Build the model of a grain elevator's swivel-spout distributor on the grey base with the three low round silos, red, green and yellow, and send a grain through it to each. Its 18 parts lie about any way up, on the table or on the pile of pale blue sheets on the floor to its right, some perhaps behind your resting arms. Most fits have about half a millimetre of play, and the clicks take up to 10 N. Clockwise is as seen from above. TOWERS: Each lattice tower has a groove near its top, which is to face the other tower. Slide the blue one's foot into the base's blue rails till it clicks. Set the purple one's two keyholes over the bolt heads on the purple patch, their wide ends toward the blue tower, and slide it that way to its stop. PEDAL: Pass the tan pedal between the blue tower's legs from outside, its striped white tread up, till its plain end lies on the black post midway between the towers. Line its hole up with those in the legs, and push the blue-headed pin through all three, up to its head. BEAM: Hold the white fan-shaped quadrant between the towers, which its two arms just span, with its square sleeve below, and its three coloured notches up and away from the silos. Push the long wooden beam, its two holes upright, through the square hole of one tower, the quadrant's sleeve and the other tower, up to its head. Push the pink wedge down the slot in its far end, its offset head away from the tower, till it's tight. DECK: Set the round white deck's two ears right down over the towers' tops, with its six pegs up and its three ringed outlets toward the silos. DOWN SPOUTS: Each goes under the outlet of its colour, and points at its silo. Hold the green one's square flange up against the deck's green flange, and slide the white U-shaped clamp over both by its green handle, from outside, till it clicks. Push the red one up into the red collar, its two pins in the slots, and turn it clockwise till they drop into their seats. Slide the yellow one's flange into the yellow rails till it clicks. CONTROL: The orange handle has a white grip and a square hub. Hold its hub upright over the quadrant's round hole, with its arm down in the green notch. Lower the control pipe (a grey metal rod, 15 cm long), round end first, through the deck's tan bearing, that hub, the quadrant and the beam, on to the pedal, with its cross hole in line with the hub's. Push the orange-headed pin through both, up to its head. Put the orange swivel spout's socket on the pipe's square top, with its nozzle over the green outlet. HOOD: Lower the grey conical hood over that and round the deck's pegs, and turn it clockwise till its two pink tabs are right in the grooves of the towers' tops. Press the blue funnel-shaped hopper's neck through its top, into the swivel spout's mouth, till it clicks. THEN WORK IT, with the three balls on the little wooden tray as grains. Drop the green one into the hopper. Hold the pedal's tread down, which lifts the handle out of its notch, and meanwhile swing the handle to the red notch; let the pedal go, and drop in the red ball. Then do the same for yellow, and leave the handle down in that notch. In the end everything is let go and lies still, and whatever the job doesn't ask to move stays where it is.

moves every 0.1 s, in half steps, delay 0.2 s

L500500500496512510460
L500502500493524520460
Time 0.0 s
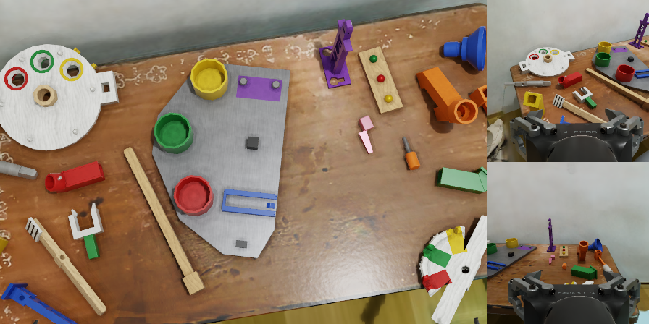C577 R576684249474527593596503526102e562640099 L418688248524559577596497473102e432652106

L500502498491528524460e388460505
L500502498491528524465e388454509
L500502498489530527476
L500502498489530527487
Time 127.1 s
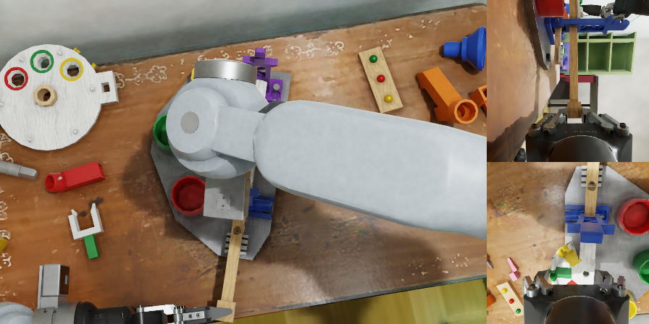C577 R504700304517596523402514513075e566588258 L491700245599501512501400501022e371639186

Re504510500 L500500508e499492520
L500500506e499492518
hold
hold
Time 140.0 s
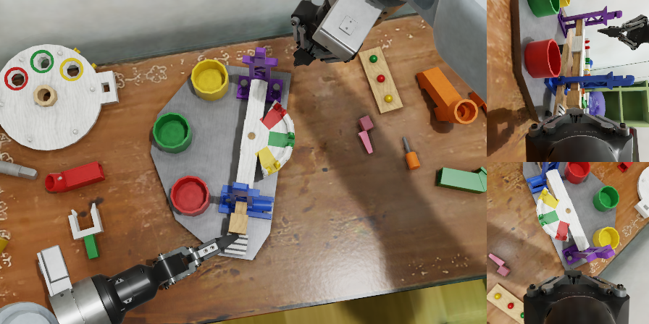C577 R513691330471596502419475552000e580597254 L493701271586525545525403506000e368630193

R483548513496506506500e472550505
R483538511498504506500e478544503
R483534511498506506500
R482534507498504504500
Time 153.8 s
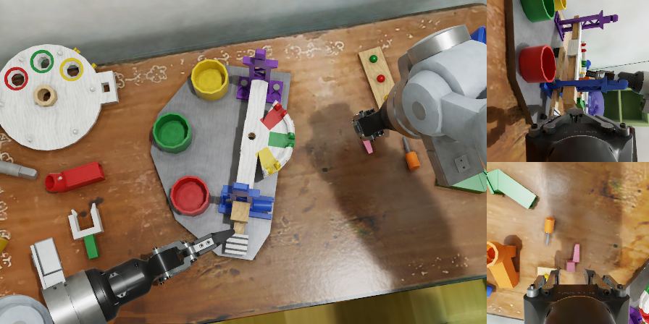C577 R541707313492597521408501460039e587570247 L492698272586525544525403507000e367628193

R504518500
R504516502
R502516500
R500518500
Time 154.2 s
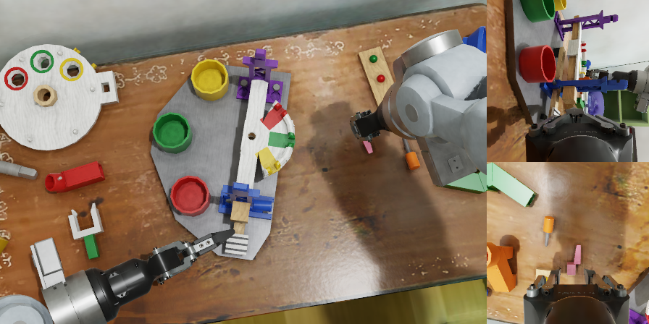C577 R541711314492597521408501460039e584571249 L492698272586525544525403507000e367628193

R500516500
R502512500500500500460e488500505
R502506500500500500460e490496502
R504502498500500500472
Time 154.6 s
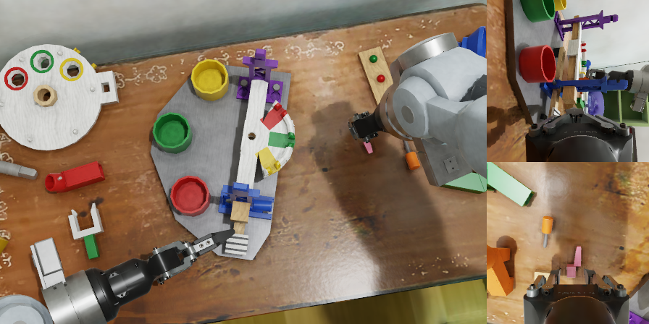C577 R541714314492597521408500460034e583573250 L492698272586525544525403507000e367628193

R502498502500500500486
R502500500500500500486
R504500500500500500486
hold
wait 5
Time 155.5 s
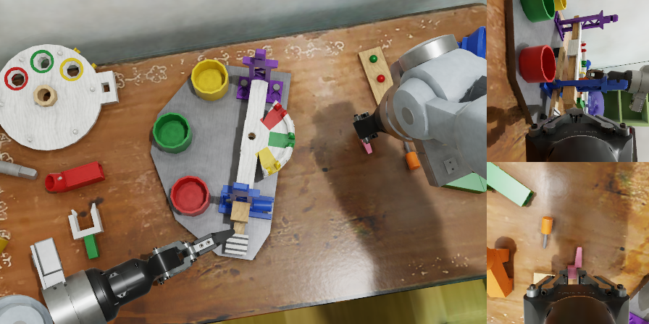C577 R541714314491597521408500460014e582573250 L492698272586525544525403507000e367628193

hold
R498494496500516500490
R498490494500532500490
R492490492500536500490
R492494492500536500490
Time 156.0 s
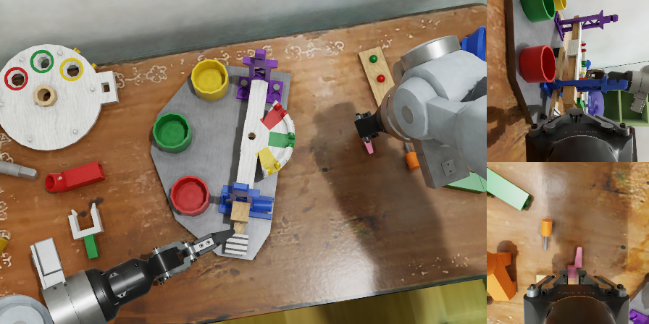C577 R542714314493597521405501468014e582573250 L492698272586525544525403507000e367628193

R492498490500536500490
R492500490500534500490
R489502488500534500490
R491504486500536500490e506518502
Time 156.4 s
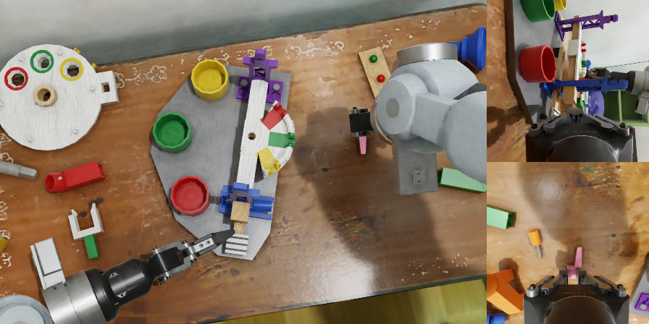C577 R541712313500597523400501495014e582572250 L492698272586525544525403507000e367628193

R489504486498536500490e508522502
R489506486498536502490
R490504490500536502490
R494502490498536502490
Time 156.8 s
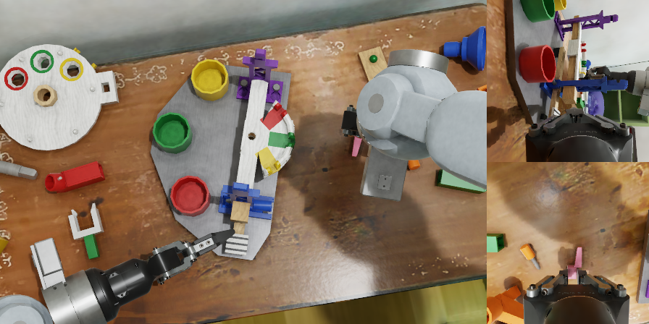C577 R541712311506597522402501522014e583575251 L492698272586525544525403507000e367628193

R491502488498536500490
R492502492500536500490
R490504490500536500490
R494504490498536500490
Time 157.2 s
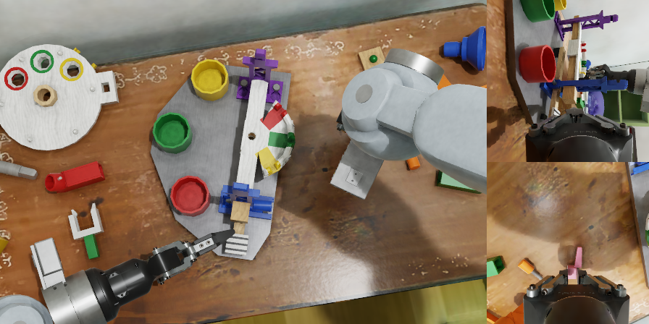C577 R540712309511597520412500548014e582577251 L492698272586525544525403507000e367628193

R492504490498536502490e504526504
R492502492500536502490e506528504
R491504488500538502490
R491504488498536500490
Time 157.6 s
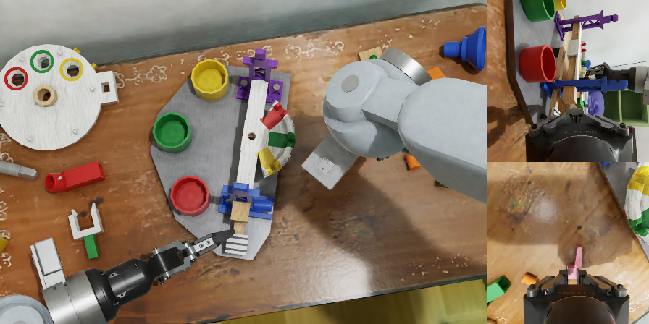C577 R540712308516597517428500569014e581581252 L492698272586525544525403507000e367628193

R491504488498536500490
R492504490500536502490
R492508490498536502490
R494510490498538500490
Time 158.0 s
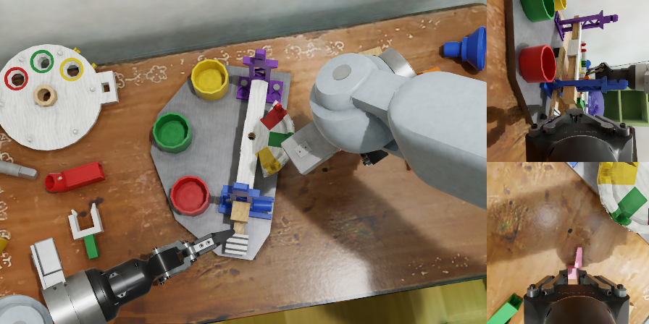C577 R539713306520597512449500586014e581584253 L492698272586525544525403507000e367628193

R494508494500522500514
R492506494498506502514
R494504496498500502512
R498502498
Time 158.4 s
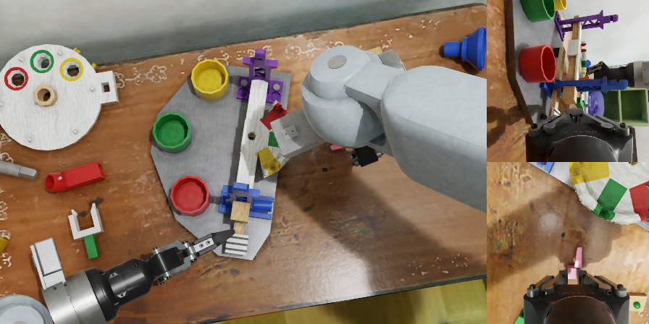C577 R538714305521597508467500594019e580587254 L492698272586525544525403507000e367628193

hold
hold
hold
R498502498495500514500
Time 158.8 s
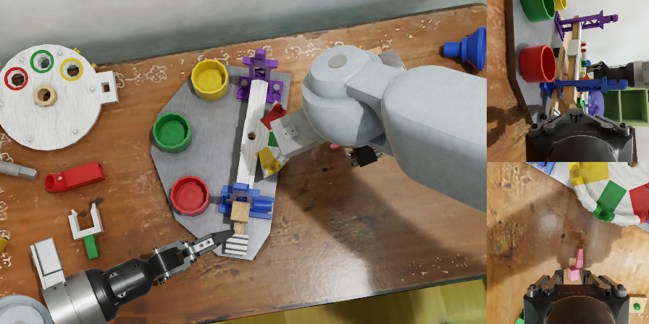C577 R538714305521597508466500594027e581588253 L492698272586525544525403507000e367628193

R498500496489500531500
R506498502488502537500
R504498504488502537500
R504500504488502535500
R506500502486502535500
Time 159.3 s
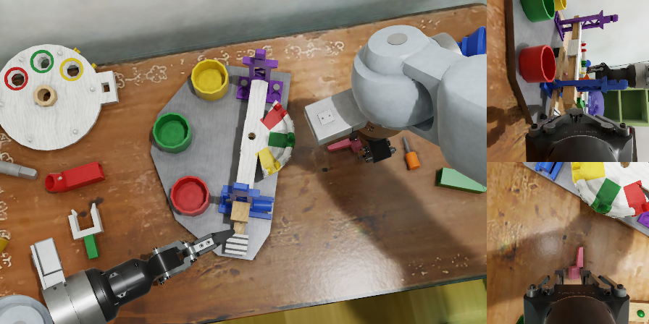C577 R537714304500600500465500594027e590590249 L492698272586525544525403507000e367628193

R504502502491502520500
R506502504498502506500
R496500498
hold
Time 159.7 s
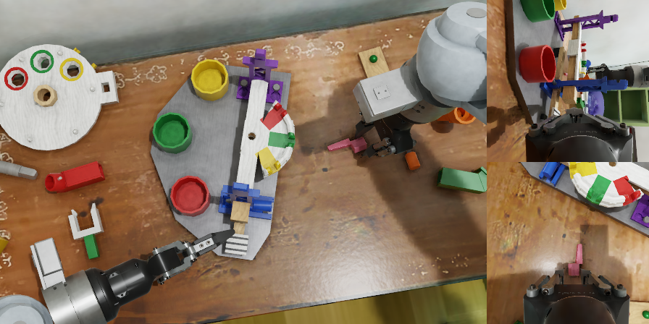C577 R538714305482598493466500594027e597593246 L492698272586525544525403507000e367628193

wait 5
R494502500
R492504500
R492504500500502500473
R496502500500502500473
R498500500500500500482
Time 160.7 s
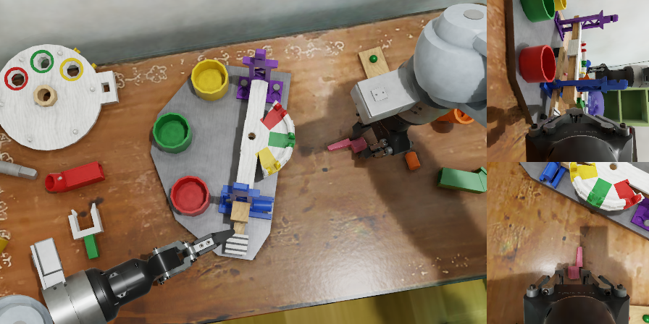C577 R537714304482598493466500594022e596594246 L492698272586525544525403507000e367628193

R498500500500500500483
R498500500500500500483
R498500500500500500483
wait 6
R495494488494512500490
R491490478488526501490
R489492475486530499490
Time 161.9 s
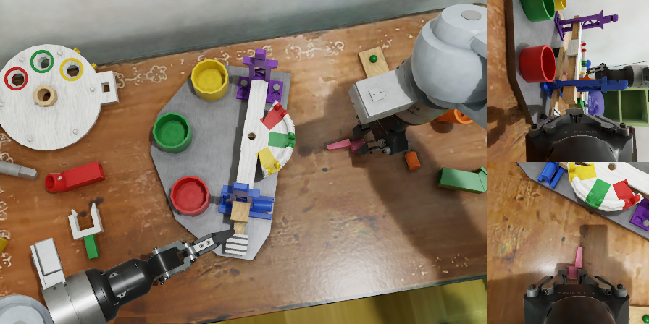C577 R537714304481598493468501595017e596594246 L492698272586525544525403507000e367628193

R491496476488528499490
R493500482492516500490
R495500486494514500490
R497500486492516498490
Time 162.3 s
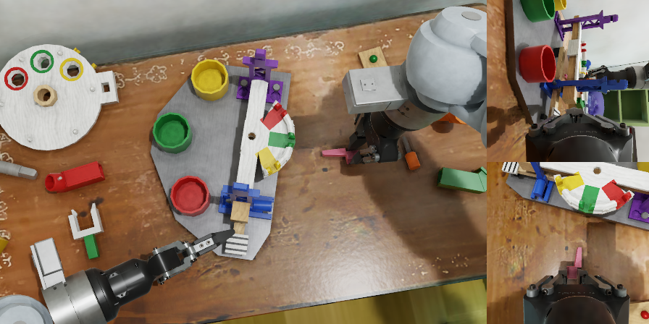C577 R534713300480597489486509599017e597594246 L492698272586525544525403507000e367628193

R495500484492516500490
R495502488494512500490
R498504492496508500490
R500506494498506500490
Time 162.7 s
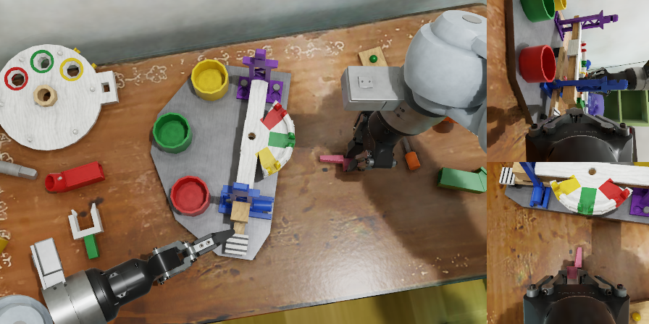C577 R533713297479597486497514599017e597595245 L492698272586525544525403507000e367628193

R500506498500504500514
R502502498500502500506
hold
hold
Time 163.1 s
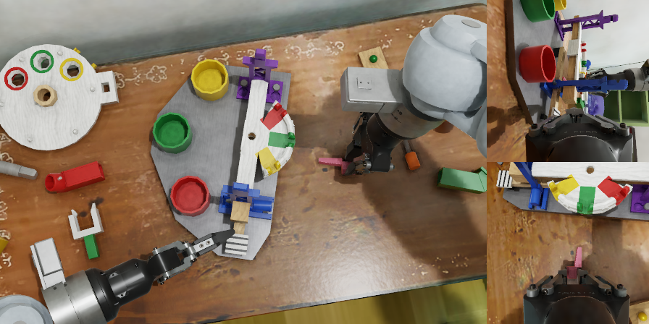C577 R533714296479597486500515599021e598596245 L492698272586525544525403507000e367628193

hold
hold
R500498502484504509500
R500498502471506515500
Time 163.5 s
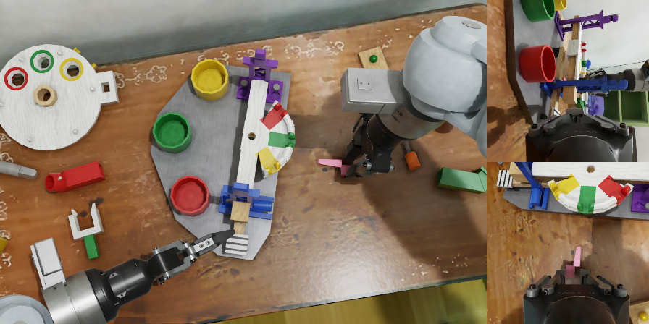C577 R533714296479597486501515599023e597597245 L492698272586525544525403507000e367628193

R509502514467510516500
R507504512467512516500
R507506512482508509500
R506508510
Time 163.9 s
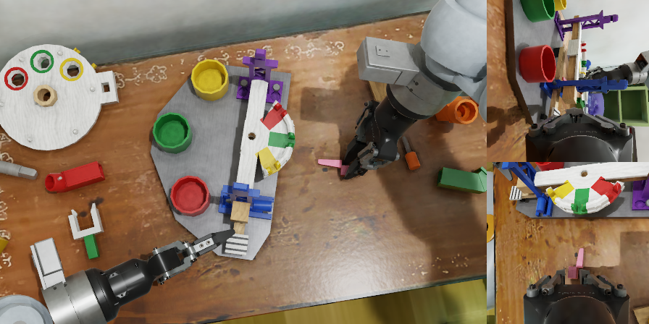C577 R532712295468589467501535594023e592601248 L492698272586525544525403507000e367628193

hold
hold
hold
hold
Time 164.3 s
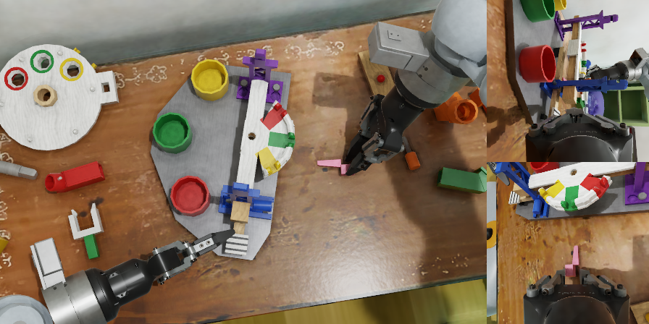C577 R533713296465586464503539592023e590604249 L492698272586525544525403507000e367628193

hold
R500498498512498497505
R500496496524494493505
R498492492528492493500
R496492490528492493500
R498496490528492493500
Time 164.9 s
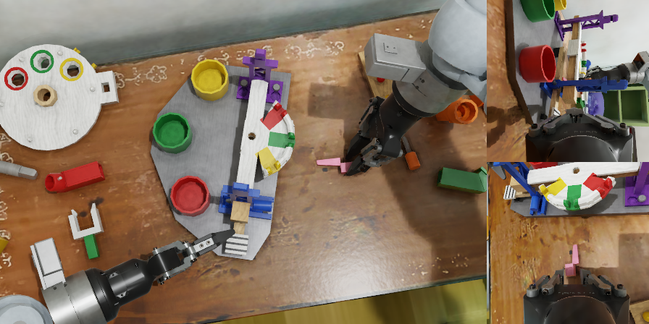C577 R533714297468591473502529596026e594601247 L492698272586525544525403507000e367628193

R496498490528492493500
R496500492528492493500
R496500490528492493500
R498498492516496495500
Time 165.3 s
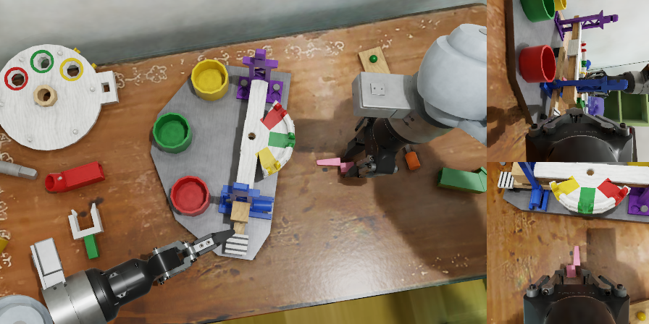C577 R533714297474596491499509600027e602597242 L492698272586525544525403507000e367628193

R498498490
hold
hold
R504498502
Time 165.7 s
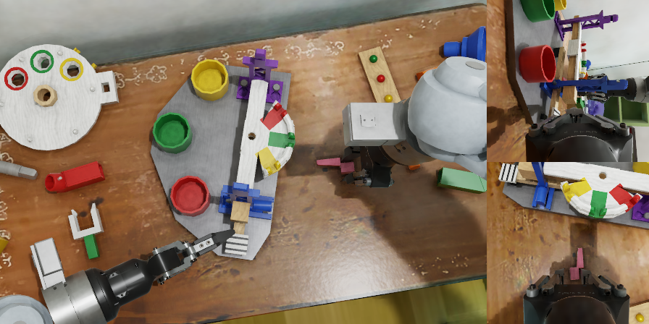C577 R532714295477597500497500600027e605595240 L492698272586525544525403507000e367628193

R504498502
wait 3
R500502504500494500500
R500504508500490500500
R500502508500494500472
